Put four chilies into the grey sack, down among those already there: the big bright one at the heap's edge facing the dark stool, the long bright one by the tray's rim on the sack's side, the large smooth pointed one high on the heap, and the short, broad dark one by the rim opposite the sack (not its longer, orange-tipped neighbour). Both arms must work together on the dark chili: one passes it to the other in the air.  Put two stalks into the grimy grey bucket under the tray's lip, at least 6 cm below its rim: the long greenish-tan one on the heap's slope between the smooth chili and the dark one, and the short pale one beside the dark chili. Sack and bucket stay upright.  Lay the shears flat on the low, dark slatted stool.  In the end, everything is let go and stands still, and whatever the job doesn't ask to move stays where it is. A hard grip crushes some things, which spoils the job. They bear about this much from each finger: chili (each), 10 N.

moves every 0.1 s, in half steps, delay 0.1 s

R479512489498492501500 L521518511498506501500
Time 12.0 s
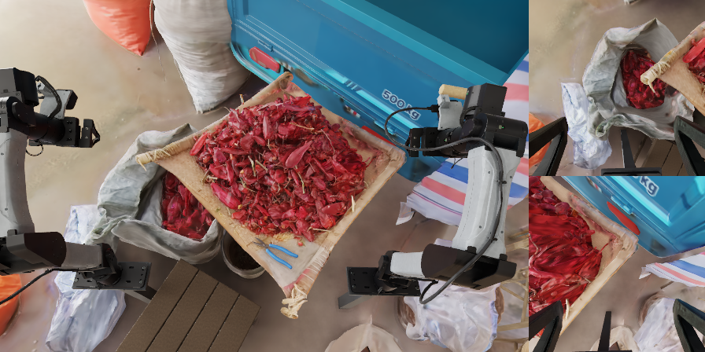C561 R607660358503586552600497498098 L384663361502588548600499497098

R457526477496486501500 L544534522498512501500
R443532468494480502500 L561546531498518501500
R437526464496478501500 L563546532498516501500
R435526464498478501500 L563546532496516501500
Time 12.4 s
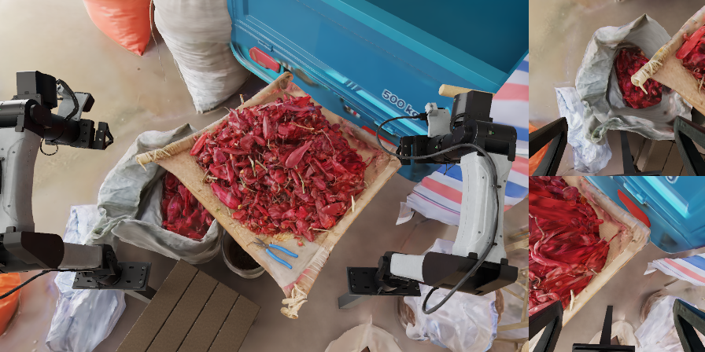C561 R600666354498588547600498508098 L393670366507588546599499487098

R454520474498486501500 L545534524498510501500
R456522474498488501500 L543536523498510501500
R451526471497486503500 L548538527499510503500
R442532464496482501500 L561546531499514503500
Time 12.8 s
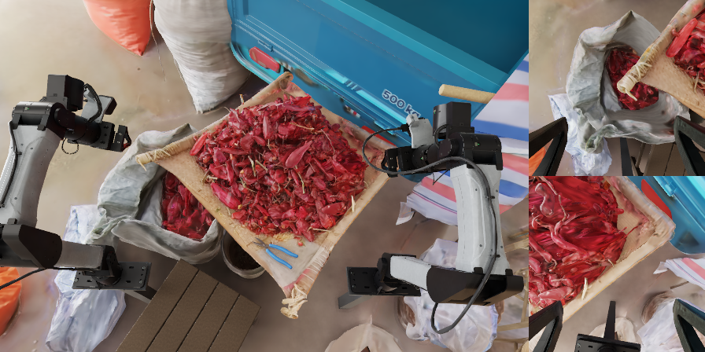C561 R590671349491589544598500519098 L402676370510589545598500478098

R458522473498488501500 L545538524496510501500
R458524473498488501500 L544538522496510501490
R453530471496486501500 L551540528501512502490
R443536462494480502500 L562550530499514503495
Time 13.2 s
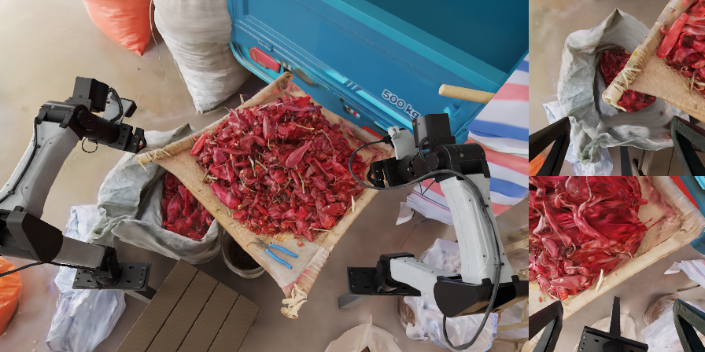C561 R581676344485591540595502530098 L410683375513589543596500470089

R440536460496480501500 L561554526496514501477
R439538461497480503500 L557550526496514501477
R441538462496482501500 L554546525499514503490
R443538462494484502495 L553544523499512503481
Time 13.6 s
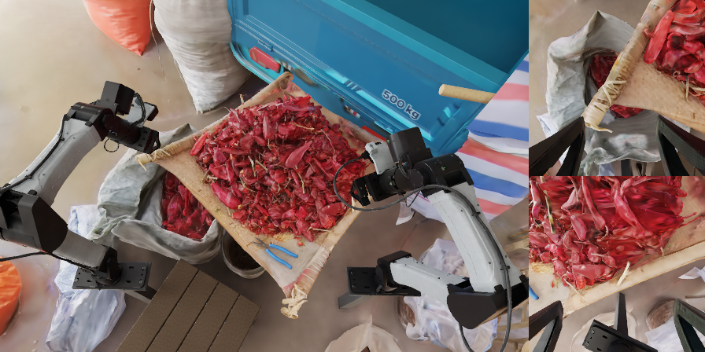C561 R570683337478592534589505545098 L420692379516590540592500462066

R443538462494484502495 L551544522499512503481
R445538461494484502500 L548544520498512501491
R443538462494484502488 L543542518498510501488
R442538460494484502489 L542542516498510501488
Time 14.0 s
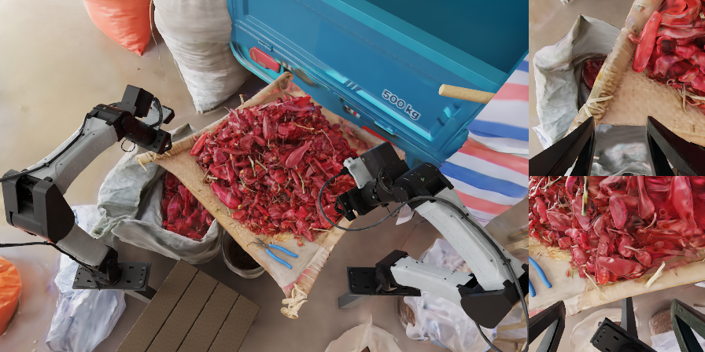C561 R559690330472592526582508557088 L428699383518591538590501456042

R443540462494484502495 L542540516500510500494
R445542461494484502488 L537538514500510500500
R444544459494482500488 L534536511498510501500
R444542459494482500494 L534534511498510501500
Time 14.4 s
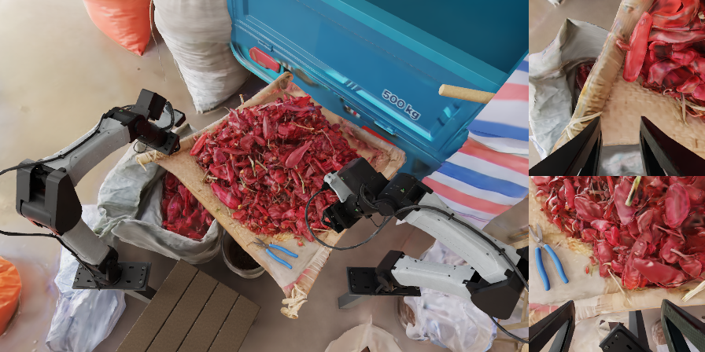C561 R548697323467592520573512567071 L433705385519591537588501452036

R442544458494482500488 L532532512498510501500
R442544458492482501488 L529528510500510500500
R443544457492482501495 L528524511500510500500
R445544454492482501500 L527522509502510499500
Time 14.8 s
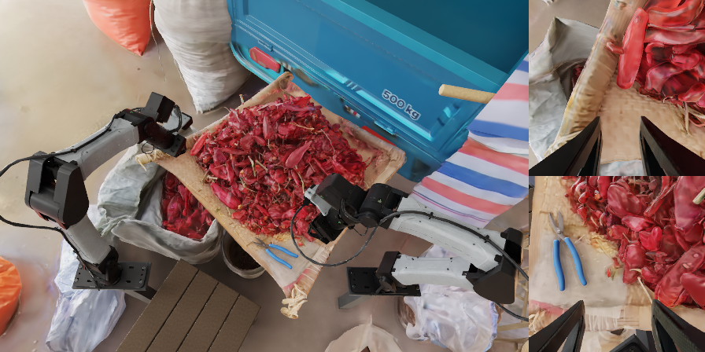C561 R538704317464593513564514575060 L436710387520592535587501450036

R446542452492480501500 L526520507500510500500
R451538454492482501500 L523516504500510500500
R463530465494486500500 L518512504500508500500
R472524470494490500500 L517506504501508497500
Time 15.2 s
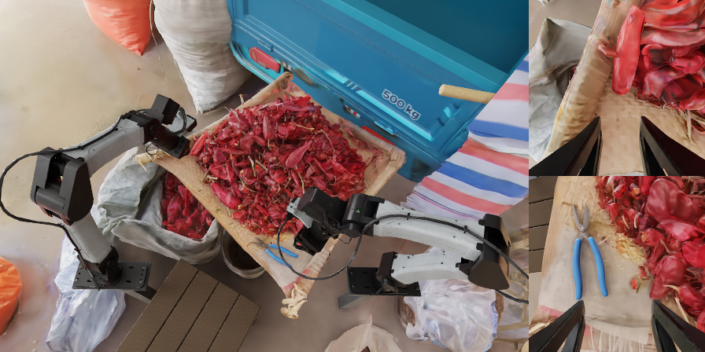C561 R529710311462592507555517582060 L438714388520592534586501448036

R475522473494490500500 L515500505503506497500
R476520477496492500500 L514500503501506497500
R481518477496492500500 L513500501501506497500
R484514480496494501500 L513500501501506497500
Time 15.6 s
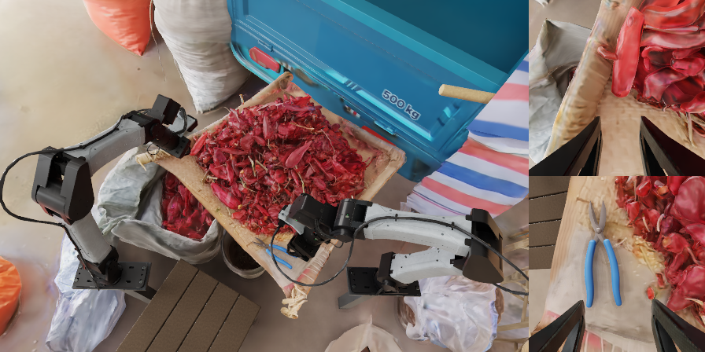C561 R525712308462592504551518584060 L438714388520592534585501448036

R487514483496494501500 L513500500501506497500
R487512483496494500500 L511500500
R487514483497494499500 L506500500
R486512484497494499500
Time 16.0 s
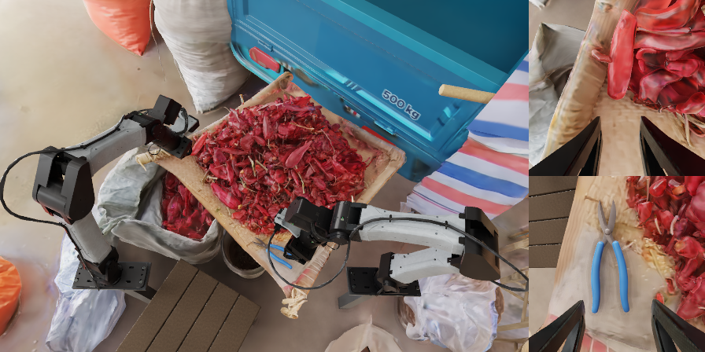C561 R523714306462592502549519585060 L440714388522592534584500446036

R489508489
R495504491
R495500493
R495500493
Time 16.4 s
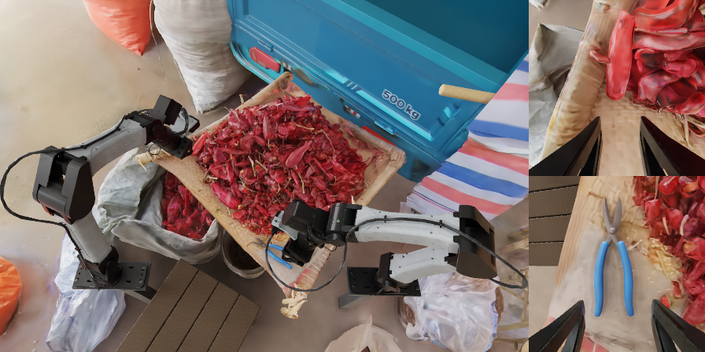C561 R522715305462593501548519586060 L440714388522591534584500446036

R495500493
R495500493
R496500495
hold
hold
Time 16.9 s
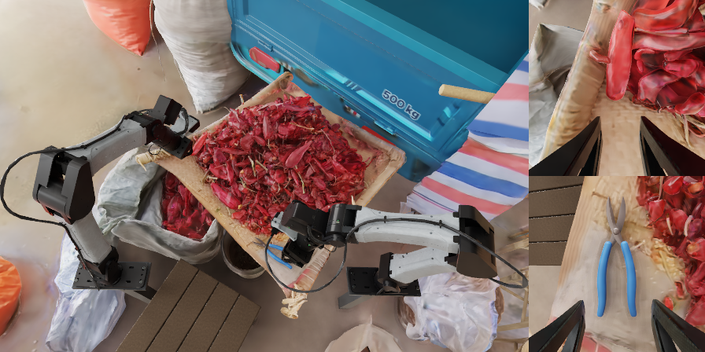C561 R522715305462592500547519586060 L440714388522591534584500446036

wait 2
R492512501501494502500 L503512509501504502500
R484526504499490503500 L507524519501510502500
R484540504500486500500 L509536524501514502500
R491546503499482496500 L509536529500516500500
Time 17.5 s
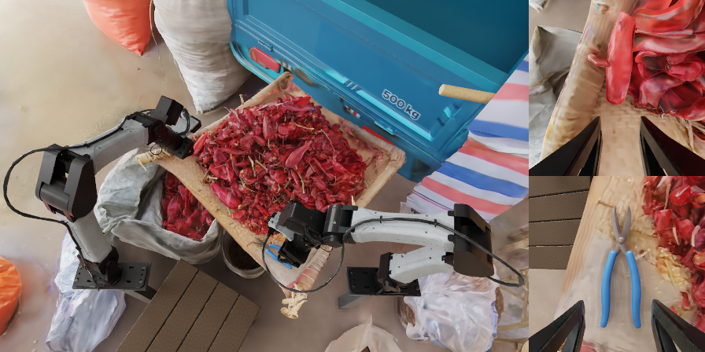C561 R518718305459591499545521587060 L441718390522592533582501443036

R490546502500486496500 L509534529502512499500
R490548502501490497500 L512532527502508499500
R494542502501494497500 L509524524
R500536500 L506518521
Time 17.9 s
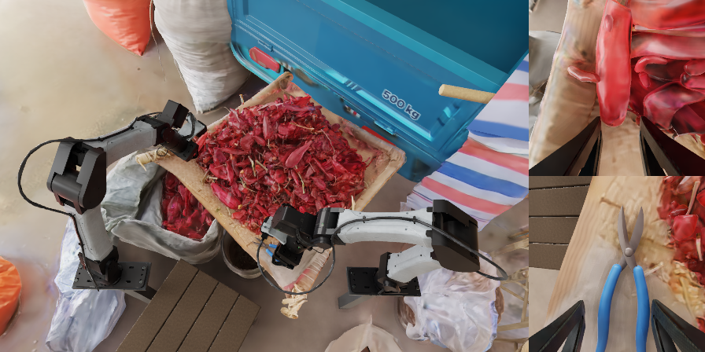C561 R515725305459591496540521589060 L443726393524592531579501438036

R505524502 L503504518
R511524502500498494500 L499498515
R515522501500498494500 L497496514
R515520501500498494500 L497494514
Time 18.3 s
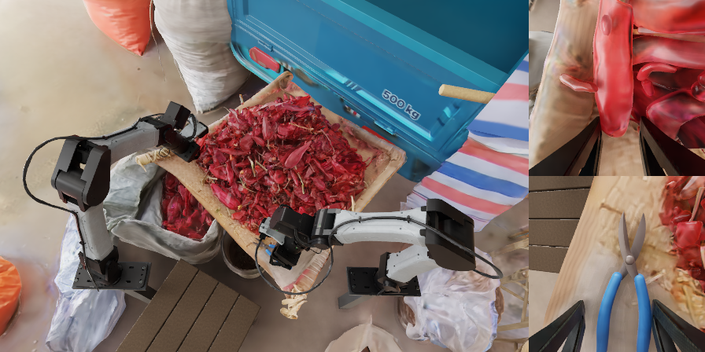C561 R513725305458591497540522589060 L444727393524592531578500438036

R515520501499498492495 L497494514502498499495
R516520503499498492495 L497494514502498499495
R513518501502498493495 L497494510502498499495
R515516501502498493495 L498494507502500499495
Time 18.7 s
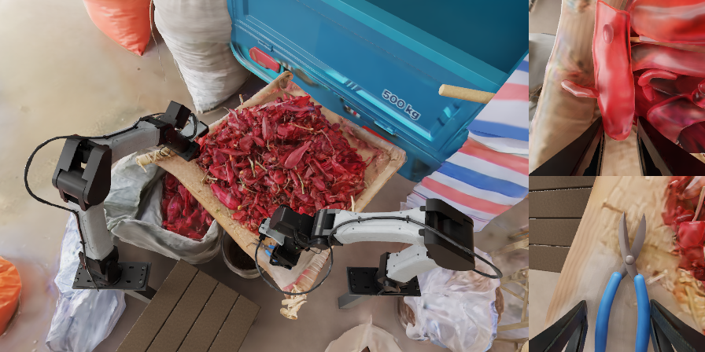C561 R513726305458591496539523589054 L444727394524592531578500438030

R515516501502498493495 L497496503502500499495
R513514501502498493495 L497496503502500499495
R513514501502498493495 L496498501500500500495
R513514501502500493495 L496498501500500500495
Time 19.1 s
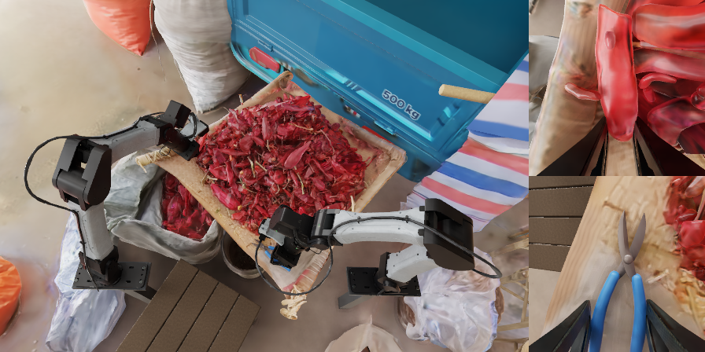C561 R513726304458591495539523589047 L444726395524592532578501438024

R513512501500500494495 L498498501500498500495
R511510502500500496495 L500498500500500500495
R507508502501500497495 L500498500500500500508
R507506502501500497495
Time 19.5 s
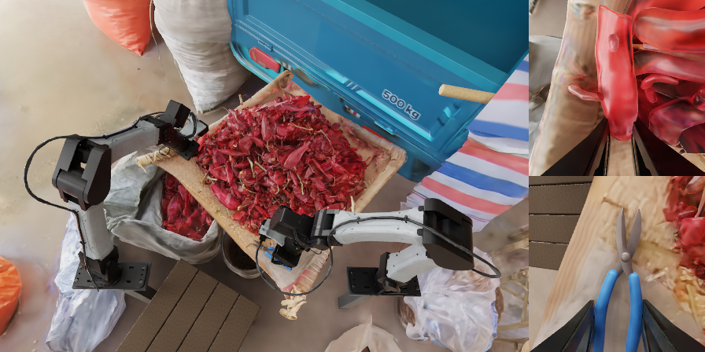C561 R514727304459591495538522590040 L444726395524592532578501438022

R505504502501500497495
R504504500501500497495
R501502502501502497495
R501502502500502500495
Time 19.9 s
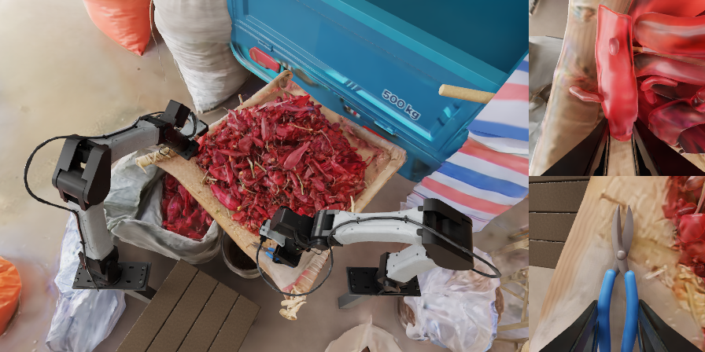C561 R515727304460591496538521590033 L444726395524592532578501438022

R500500500500502500495
R502500499497500499495
R501500497497500499495
R499500498498500501495
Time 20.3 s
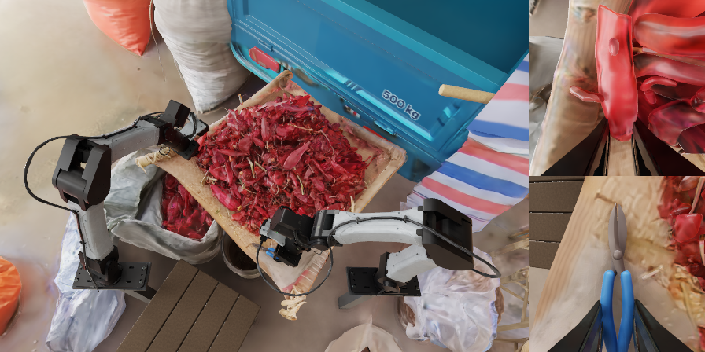C561 R515727305460592497539519590026 L444726395525591532578501438022

R499500496496500501495
R499500496496502501495
R500500496496502500495
R502488495496502500508 L499490498
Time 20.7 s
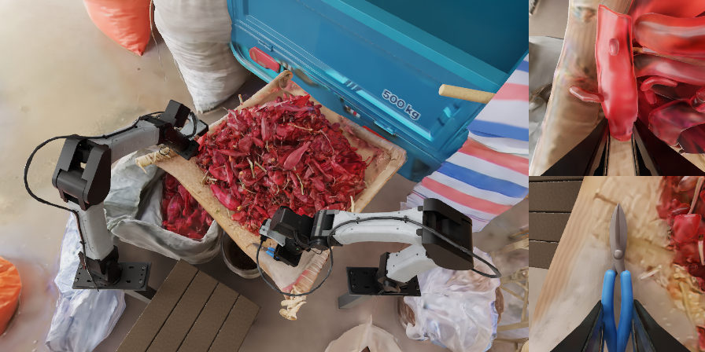C561 R515727305460592497539519590026 L444726395525591532578501438022

R503478497 L497478497
R505454496 L496456495
R506436498 L496438495
R501422497498500505500 L495420498507500495500
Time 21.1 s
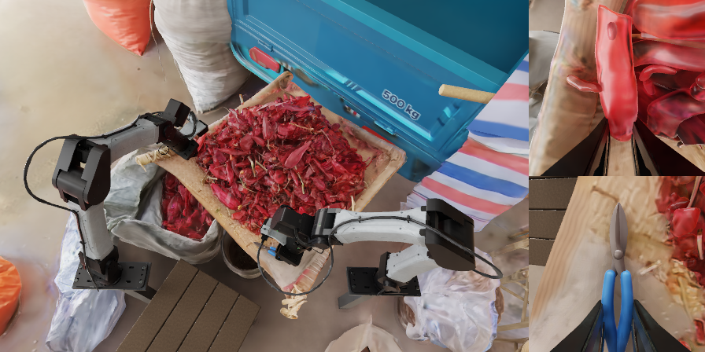C561 R519726305466594496540518590026 L443724393523593528578500438022

R486404503499500513500 L496406501511500494500
R467406508502500523500 L497424503509500495500
R453416511505500530500 L501452504509500497500
R457432510503500526500 L503474501506500498500
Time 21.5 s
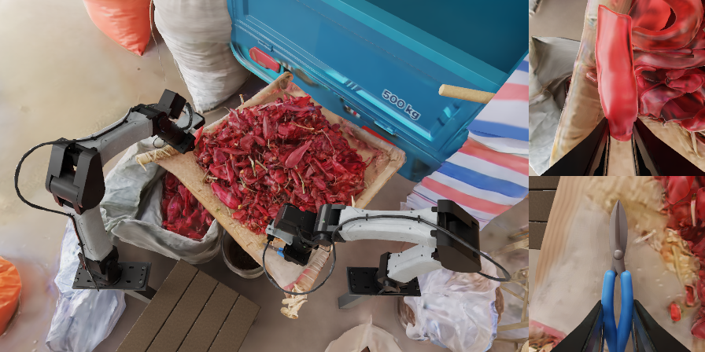C561 R522722304471595495541517590026 L443715393524592530579500438022

R462440508503502525500 L499484498
R460440508503502525500 L499484498
R462440508502502523500 L499482498
R467446508501502521500 L499484498
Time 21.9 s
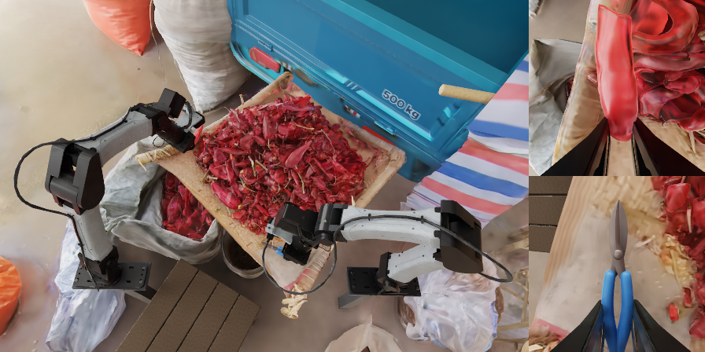C561 R520718304467594496540518590026 L443714393524592531579500438022

R479466506501502515500 L499486498
R491486503500502506500 L499494498
R496496501
L499504498
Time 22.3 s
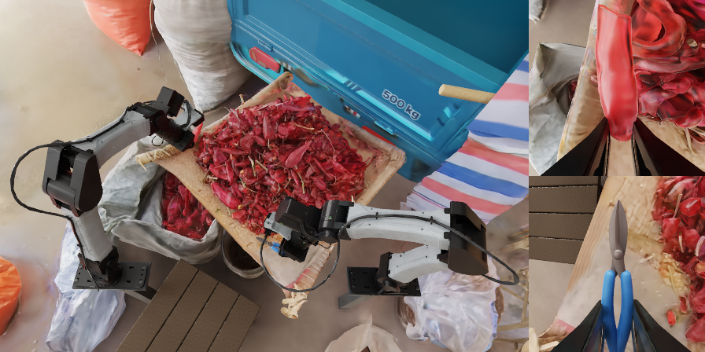C561 R517714305461592496538520590026 L443712394525591532579501438022

L499504498
L499504498
hold
L499504498
L499504498
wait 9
R490478491498498494500 L483480494493498498500
R478454481496496489500 L467458491489496498500
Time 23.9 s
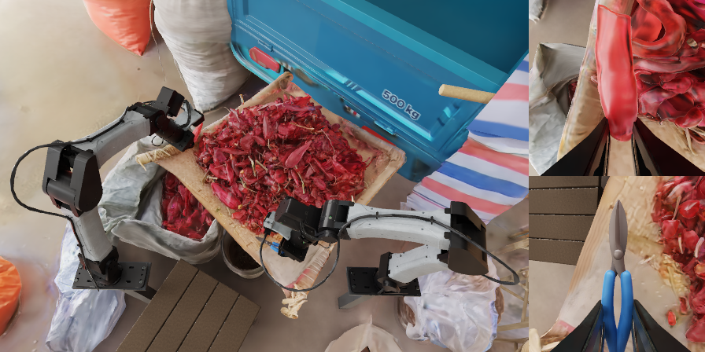C561 R517713305462592496539520590026 L442713392523593530579500438022

R449434461493492486500 L439426502487494494500
R430430445494488483500 L423398516491494488500
R424458439495488487500 L418412520494496485500
R425484443499488492500 L425436522498500484500
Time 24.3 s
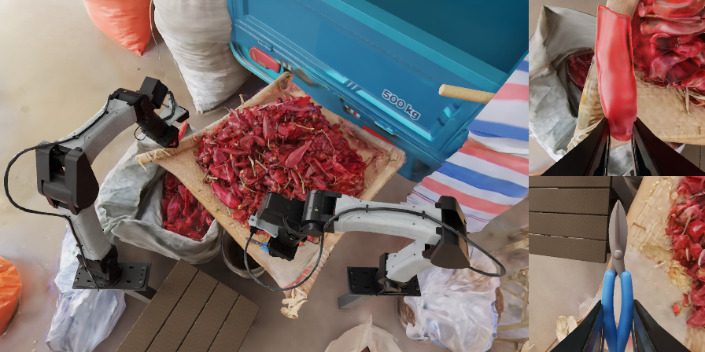C561 R506700299468594491536521591026 L427703389522596518583492445022

R435506445498490490500 L432456517496502484500
R459512460499494492500 L461470515500506487500
R458522462502492493500 L460488519500506487500
R451530461502490495500 L448504515493504488500
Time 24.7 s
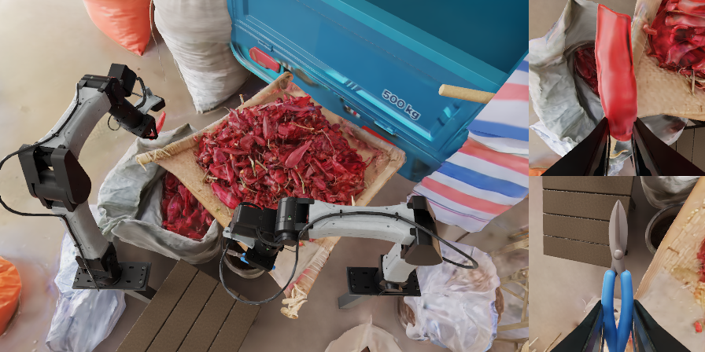C561 R496700293470595488533522592026 L416697390526595517584487447022

R438540453505488496500 L432512517491502486500
R459538464505490496500 L449514519493502488500
R462544467505490496500 L456526519495504487500
R458548467508488499500 L455538517496504482500
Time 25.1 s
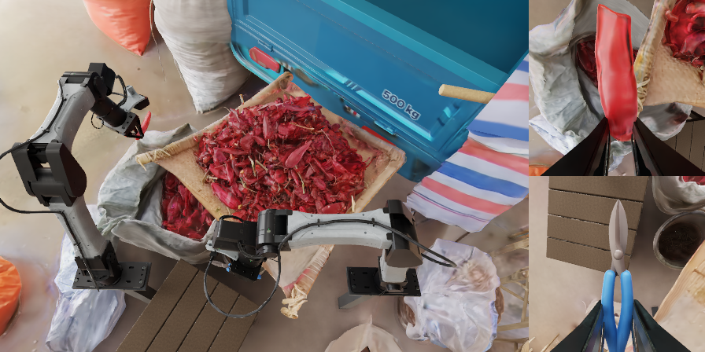C561 R488704287471595487528521594026 L405699390529595512584481450022

R444560459509486501500 L444550517493502481500
R468552465507488495500 L459542511492502484500
R474556469507486495500 L470558507492502484500
R467560470508484499500 L476568505492500479500
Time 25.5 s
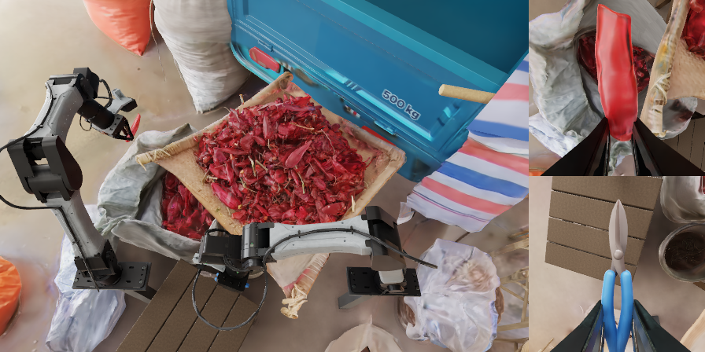C561 R480712283471595488524520595026 L396704391534593510584474452022

R461574463511480500500 L473586502489498476500
R479564467509482497500 L477574502490498480500
R486568469511482496500 L485576501491498482500
R480568469513482500500 L492580501494496479500
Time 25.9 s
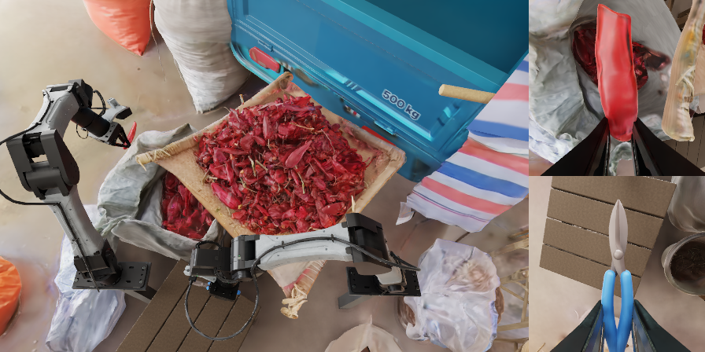C561 R474720279469594488518518597026 L391714391541591507583467455022

R478586463513478500500 L489596498491494476500
R495578470511482494500 L492580495490494480500
R500578472512482493500 L497580493492494479500
R500578472513482495500 L502580493494494479500
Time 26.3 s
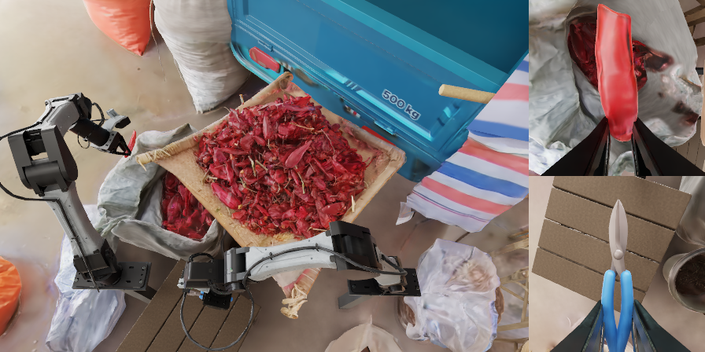C561 R469728275467594489511515598026 L388725390546588506582460459022

R498592467513478495500 L500596489491492476500
R510582471511482489500 L502580489490494480500
R514582474511482489500 L508578486493494481500
R507580474512482493500 L513580489497492480500
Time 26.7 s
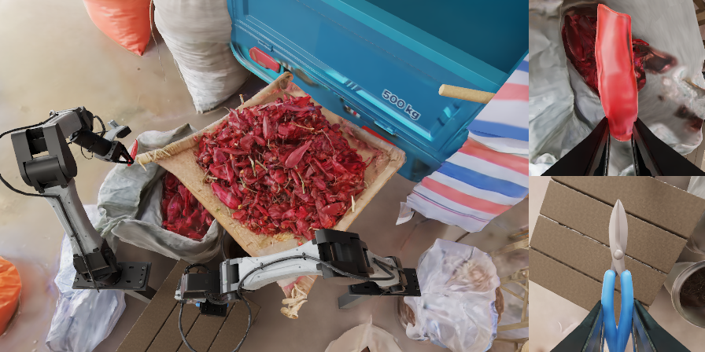C561 R466738272467594490504512599026 L387736389552585506581453464022

R504586471513480495500 L515594482492490478500
R512574474512484493500 L514578480489492481500
R512568476511484494500 L524574478491490482500
R508566476511484496500 L532574482494488483500
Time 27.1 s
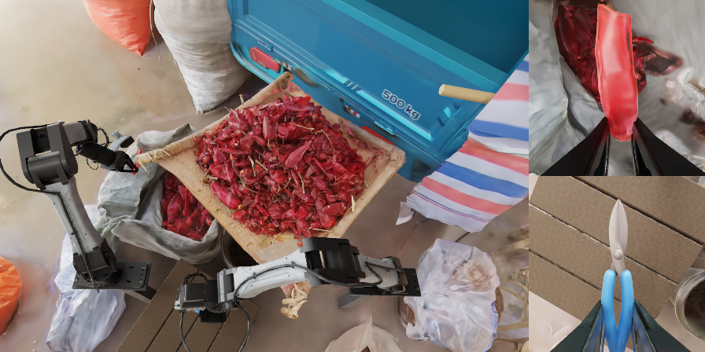C561 R464746269466594490499510600026 L388748387556583507579449466022

R507576474511482496500 L539586473489484483500
R512568476511484494500 L534570472487486483500
R511562479511486494500 L541566468486486484500
R507556478509486497500 L552566472490488485500
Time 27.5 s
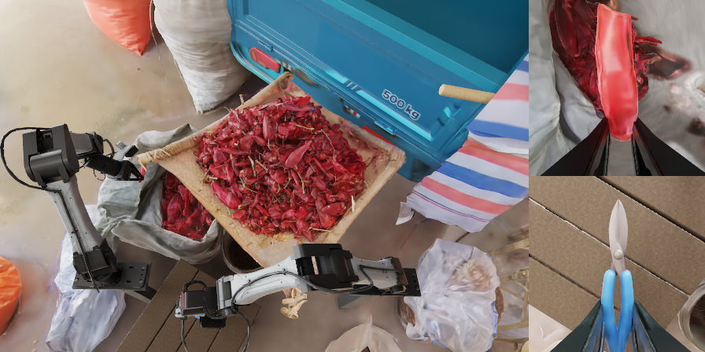C561 R463754267467594491494507600026 L391758384558581510579446471022

R502562478510486498500 L563578464488488485500
R509554479509488497500 L555562465486490486500
R513552484509490495500 L554560463484488487500
R510550488507492497500 L555562469489486487500
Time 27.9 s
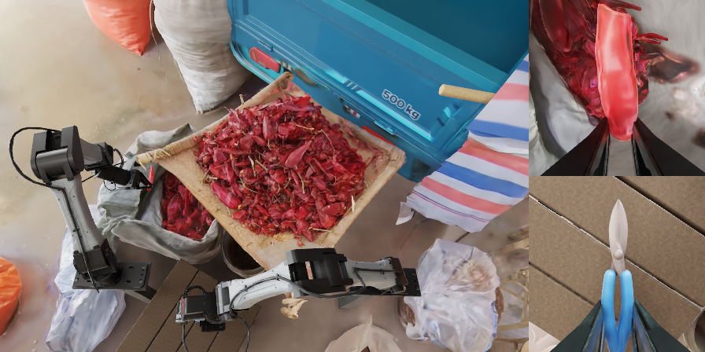C561 R463760265467594492491506599026 L397767380559580512579445475022

R508554488506492498500 L566574458486486486500
R515550488507492495500 L555560458482490485500
R519550489506492493500 L553562459482490487500
R517548489507492495500 L549566471488488490500
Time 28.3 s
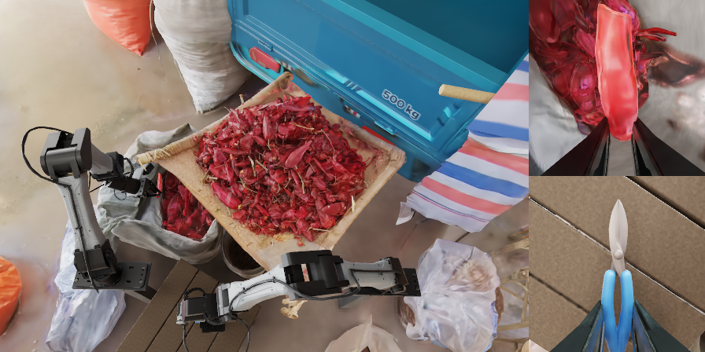C561 R462764265466594492491506599026 L404776377560579514579443479022

R515550490507492495500 L559580463485488489500
R520546490506492493500 L549564458482490487500
R520546490506492493500 L540566464482488487500
R517540489505494496500 L533570479489488487500
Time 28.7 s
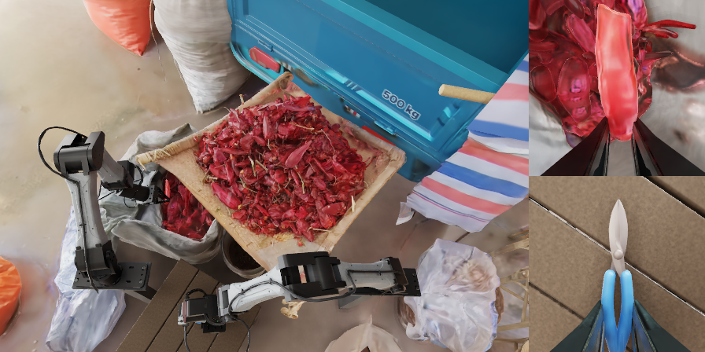C561 R462768265466594492490505599026 L410786375561578515579441483022

R515540490505494496500 L535578479487490488500
R519538489506494493500 L533568479487492488500
R522536490505494492539 L524554495492494490500
R519530489506494493539 L518544504497494491500
